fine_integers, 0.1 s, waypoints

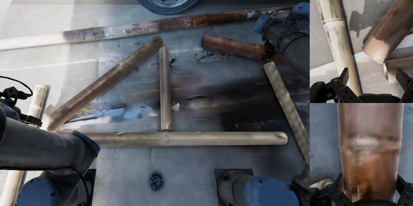R 750 -682 27, 0 0 -100, 97 -26 0, 87. L 277 565 124, 0 0 -100, -17 -99 0, 87. Camera 77 2 848, 38 0 -92, 0 -100 0
75015,-68178,2737,-24891,-19129,35,8688,27745,56541,12369,-31301,2687,1,8722

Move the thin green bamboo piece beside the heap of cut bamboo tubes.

75113,-68193,2726,-24983,-19018,37,8748,21638,63497,11308,-31359,1593,4,8715
